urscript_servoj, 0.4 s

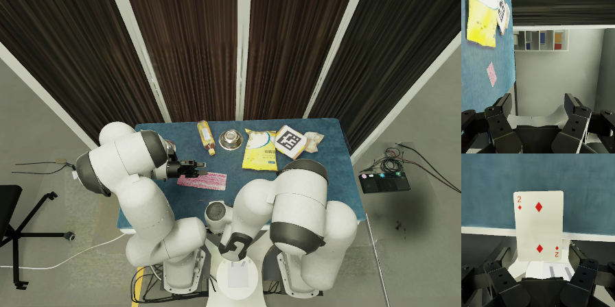R joints 71 12 1 -161 -2 172 22, 105 98 8, 0 -1 -100, 14 -99 1, 74. L joints 19 16 10 -149 -65 81 32, 332 173 188, 5 -100 0, 0 0 100, 68. Camera -133 39 1189, 48 2 -88, 3 -100 0
servoj([1.2422, 0.2034, 0.0244, -2.8066, -0.0360, 3.0060, 0.3799]) # right
rq_move(33) # right
servoj([0.3388, 0.2791, 0.1830, -2.5963, -1.1272, 1.4101, 0.5640]) # left
rq_move(51) # left

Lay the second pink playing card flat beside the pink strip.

servoj([1.2434, 0.2090, 0.0191, -2.8031, -0.0395, 3.0104, 0.3817]) # right
rq_move(64) # right
